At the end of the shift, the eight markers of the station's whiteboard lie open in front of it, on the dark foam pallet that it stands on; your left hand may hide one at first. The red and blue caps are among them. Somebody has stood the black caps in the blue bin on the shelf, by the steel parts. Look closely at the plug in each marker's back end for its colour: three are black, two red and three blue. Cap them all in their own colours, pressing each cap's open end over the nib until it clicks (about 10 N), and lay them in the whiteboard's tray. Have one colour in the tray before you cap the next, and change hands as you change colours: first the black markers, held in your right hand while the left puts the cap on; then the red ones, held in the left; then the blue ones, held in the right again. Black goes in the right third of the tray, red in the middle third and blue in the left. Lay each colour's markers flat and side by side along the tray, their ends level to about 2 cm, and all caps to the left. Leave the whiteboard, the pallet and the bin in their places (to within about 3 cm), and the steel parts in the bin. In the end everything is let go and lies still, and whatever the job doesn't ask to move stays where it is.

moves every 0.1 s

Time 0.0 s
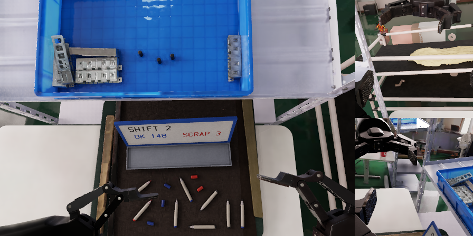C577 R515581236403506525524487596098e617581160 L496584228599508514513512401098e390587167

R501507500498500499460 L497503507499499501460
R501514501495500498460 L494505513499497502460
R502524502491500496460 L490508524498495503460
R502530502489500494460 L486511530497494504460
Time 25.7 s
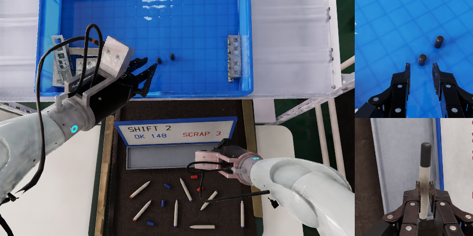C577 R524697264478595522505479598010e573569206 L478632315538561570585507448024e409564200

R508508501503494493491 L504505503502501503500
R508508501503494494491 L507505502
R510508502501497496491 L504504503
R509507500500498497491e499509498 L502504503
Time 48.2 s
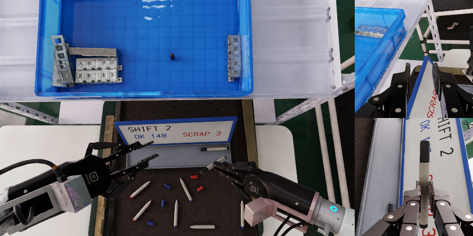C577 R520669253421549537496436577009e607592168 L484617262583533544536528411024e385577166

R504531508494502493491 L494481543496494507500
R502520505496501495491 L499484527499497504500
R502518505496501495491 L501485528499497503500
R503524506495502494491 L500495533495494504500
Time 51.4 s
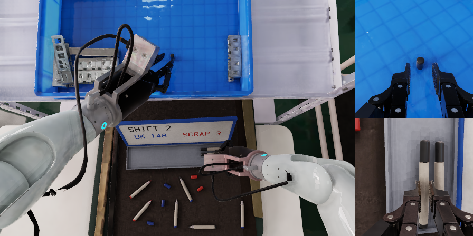C577 R526706262468593516497483598009e569581202 L489633319539558571584509447024e415564205

R499502498
R498501497
R499501498
hold
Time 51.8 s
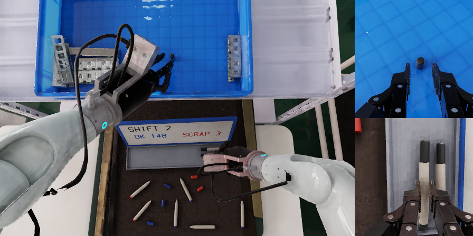C577 R526707262468593516497483598009e569581202 L489633319539558571584509447024e415564205

hold
R498501498
R499501498
R499501498
R499501498
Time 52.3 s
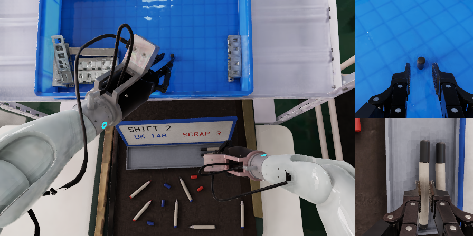C577 R525707261468593516497483598009e569581202 L489634319539558571584509447024e415564205

hold
hold
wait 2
R501500500500500500514
R501500500500500499509
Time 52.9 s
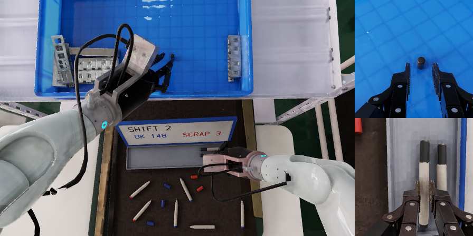C577 R525707261468593515497483599014e569581202 L489634319539558571584509447024e415564205

R501500500500500499507
R500498503
R499490503
R499483501
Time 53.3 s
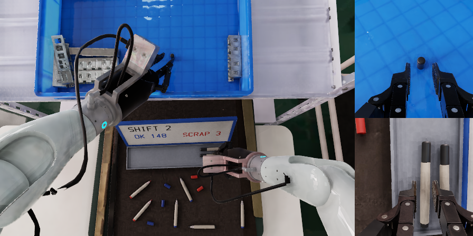C577 R525706260468594515498484599018e570580202 L489634319539558571584509447024e415564205

R500476487500499501500
R501472474499499502500
R501487467499499502500
R500502467499500502500
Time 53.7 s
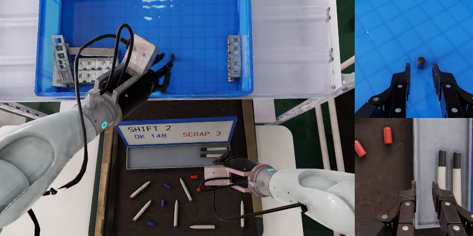C577 R524698250465593514498485599018e585572200 L489634319539558571584509447024e415564205

R499510463
R500507477
R499505478500499501500e513504491
R497505472499500503500e516505489
